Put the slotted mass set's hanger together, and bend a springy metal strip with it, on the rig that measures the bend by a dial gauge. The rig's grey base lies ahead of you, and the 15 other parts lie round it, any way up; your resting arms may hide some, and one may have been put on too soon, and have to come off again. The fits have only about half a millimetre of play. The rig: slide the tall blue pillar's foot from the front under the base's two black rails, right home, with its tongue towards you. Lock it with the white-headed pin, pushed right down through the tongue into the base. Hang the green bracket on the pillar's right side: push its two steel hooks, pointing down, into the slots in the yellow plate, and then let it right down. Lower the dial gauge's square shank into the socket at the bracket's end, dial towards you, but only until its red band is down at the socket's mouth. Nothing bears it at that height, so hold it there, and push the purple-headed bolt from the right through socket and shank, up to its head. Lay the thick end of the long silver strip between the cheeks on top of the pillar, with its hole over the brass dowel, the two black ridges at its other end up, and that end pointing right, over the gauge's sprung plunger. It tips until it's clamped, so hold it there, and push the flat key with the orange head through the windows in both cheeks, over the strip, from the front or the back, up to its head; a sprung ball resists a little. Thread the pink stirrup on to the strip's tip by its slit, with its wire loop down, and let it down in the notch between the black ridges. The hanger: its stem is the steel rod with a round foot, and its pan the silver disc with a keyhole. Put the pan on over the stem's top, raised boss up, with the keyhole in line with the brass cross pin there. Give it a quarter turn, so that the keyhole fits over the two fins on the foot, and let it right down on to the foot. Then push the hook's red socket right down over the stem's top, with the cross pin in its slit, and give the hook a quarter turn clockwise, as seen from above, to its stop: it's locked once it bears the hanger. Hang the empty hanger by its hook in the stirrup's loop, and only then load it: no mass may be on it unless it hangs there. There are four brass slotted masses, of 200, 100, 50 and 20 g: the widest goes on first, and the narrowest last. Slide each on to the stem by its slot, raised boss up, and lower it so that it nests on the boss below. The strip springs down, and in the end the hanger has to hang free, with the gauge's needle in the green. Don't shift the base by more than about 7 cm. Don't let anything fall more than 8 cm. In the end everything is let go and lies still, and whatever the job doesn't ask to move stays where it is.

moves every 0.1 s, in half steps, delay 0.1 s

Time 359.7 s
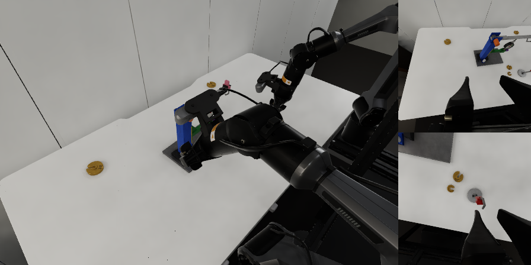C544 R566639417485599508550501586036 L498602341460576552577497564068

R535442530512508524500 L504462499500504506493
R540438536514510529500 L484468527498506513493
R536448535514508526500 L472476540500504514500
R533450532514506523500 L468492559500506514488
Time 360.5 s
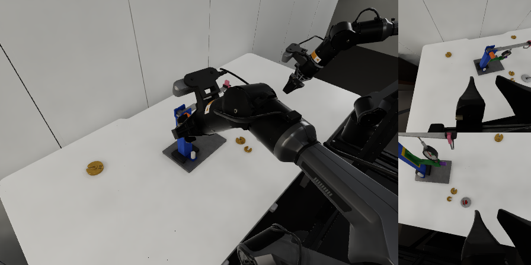C544 R576619426458588522557507582036 L492596353454569556582508556050

R528460526512506519500 L490512573503512511488
R532450527512508524500 L491512586504516513494
R521466519508504517500 L495510564503512509500
R518474516507502516500 L503514564503514509495
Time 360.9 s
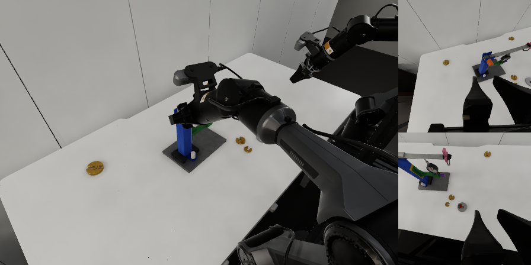C544 R581611430450581529560508580036 L491598365455566560586513550038

R518472516507504516500 L510516571504516507495
R521464519510504519500 L513520585505520509500
R512476513507504513500 L509516561504514507500
R503488509504500507500 L516518560503516506500
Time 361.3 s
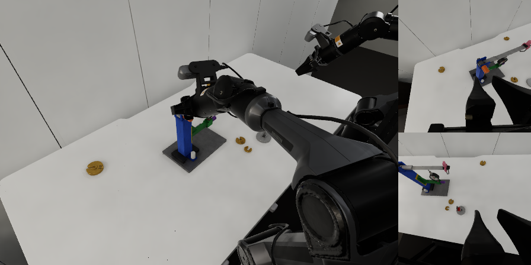C544 R585606433444576533560510579036 L492601375458563565589517542033

R499498504 L524522566504520504500
R496500504 L532528577506524506500
R496500504 L524520557504516504500
R496500504 L530522554503518503500
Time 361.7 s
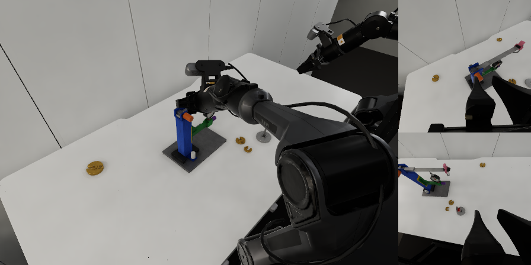C544 R585605433444576533560510579036 L497605385463560571593519532033

L536528557503520503500
L545534567504524501500
L534526547503518500500
L540526545503518500500
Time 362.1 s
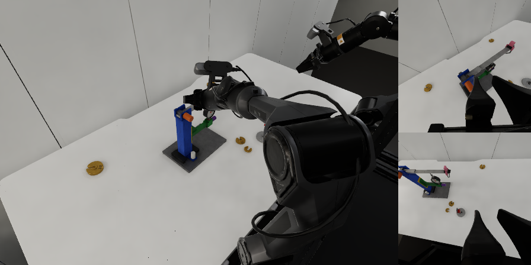C544 R584605433443575534560510579036 L502609394471558576596521521033

L549532548501522499500
L560540556501526499500
L542530540501518499500
L545530535503518497500
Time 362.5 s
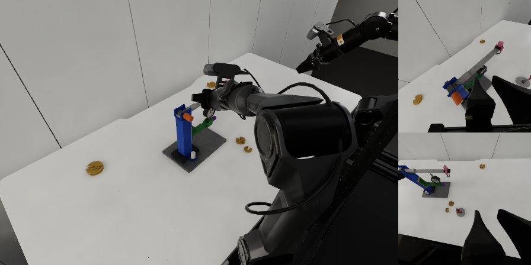C544 R584605433443575534560510579036 L510614401480558579597520510033

L553534535501522496500
L567544541501526496500
L549532531500518497500
L550532526499520496500
